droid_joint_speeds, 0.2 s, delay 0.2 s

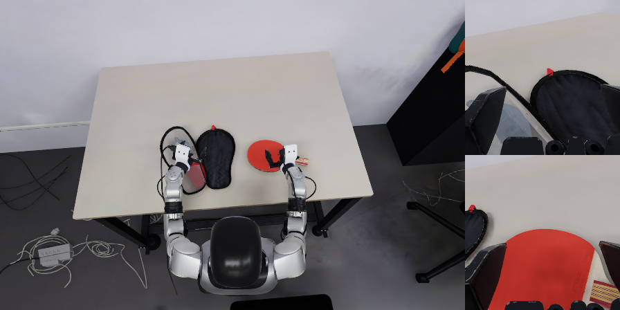R joints -34 -21 -10 22 18 37 19, 447 -158 78, 90 30 -31, 25 -95 -21, 85. L joints -34 25 7 19 -12 29 -25, 445 167 116, 92 -33 -20, -34 -94 -2, 85. Camera -102 -7 1072, 47 2 -88, 1 -100 -2

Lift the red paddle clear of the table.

[-0.52, -0.28, -0.02, 0.46, -0.02, 0.81, -0.18, 0.00, 0.00, 0.00, 0.00, 0.00, 0.00, 0.00, 0.00, 0.00]
